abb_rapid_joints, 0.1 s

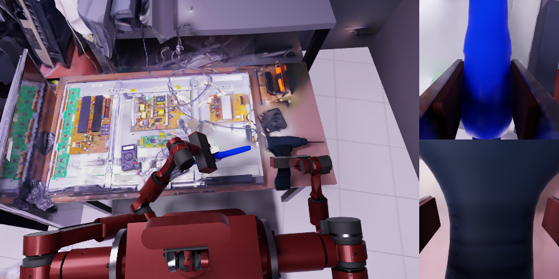R joints 106 -68 -89 -108 22 98 6, 418 -411 -7, 43 0 -90, 0 -100 0, 78. L joints -105 -121 143 -100 -5 103 16, 403 -87 130, 12 -52 -85, -97 -23 0, 27. Camera -4 -47 1244, 40 -1 -92, -7 -100 -1
T_ROB_R: MoveAbsJ [105.9,-68.3,-89.1,-107.9,21.7,97.6,5.8], vmax, fine, tool0;
T_ROB_R: g_MoveTo 77.8;
T_ROB_L: MoveAbsJ [-104.8,-121.1,143.2,-99.8,-4.9,102.9,16.4], vmax, fine, tool0;
T_ROB_L: g_MoveTo 27.0;

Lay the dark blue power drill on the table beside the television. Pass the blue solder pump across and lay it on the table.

T_ROB_R: g_MoveTo 77.7;
T_ROB_L: MoveAbsJ [-106.6,-122.1,142.5,-96.2,-7.4,101.7,19.0], vmax, fine, tool0;
T_ROB_L: g_MoveTo 0.0;
